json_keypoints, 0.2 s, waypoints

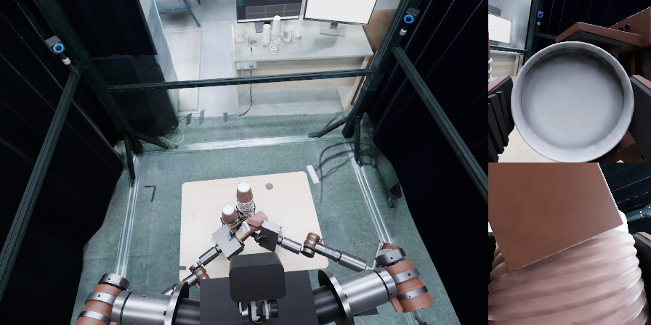R 334 -13 272, 51 86 -8, 33 -11 94, 66. L 331 8 272, 51 -85 14, -85 -47 24, 61. Camera -83 15 1514, 53 -2 -85, -8 -100 -3
{"right": {"points": [272.4, -115.7, 282.3, 319.5, -8.6, 231.7, 348.1, -17.7, 312.5]}, "left": {"points": [270.2, 109.9, 255.3, 297.2, -11.0, 281.5, 365.6, 26.9, 261.8]}}

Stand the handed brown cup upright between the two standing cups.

{"right": {"points": [272.9, -116.8, 282.8, 320.5, -9.9, 233.7, 347.6, -18.3, 310.9]}, "left": {"points": [270.2, 109.8, 255.1, 298.3, -10.4, 280.9, 364.4, 26.2, 261.8]}}
